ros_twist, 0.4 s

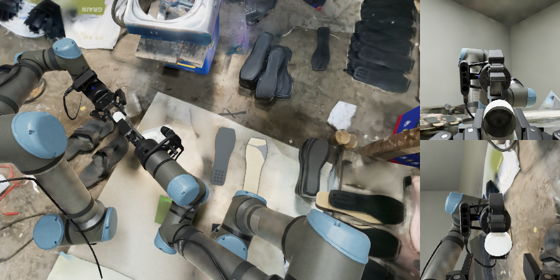R 356 53 356, 60 72 -34, -22 -26 -94, 56. L 396 98 333, -60 -72 34, -77 64 0, 35. Camera 162 -265 1111, 23 7 -97, 11 -99 -4

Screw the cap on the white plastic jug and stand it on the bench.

right_twist: {linear: {x: 0.034, y: 0.036, z: -0.021}, angular: {x: 0.00, y: 0.00, z: 0.00}}
right_gripper: {position: 0.048}
left_twist: {linear: {x: 0.000, y: 0.000, z: -0.001}, angular: {x: 0.00, y: 0.00, z: 0.00}}
left_gripper: {position: 0.000}
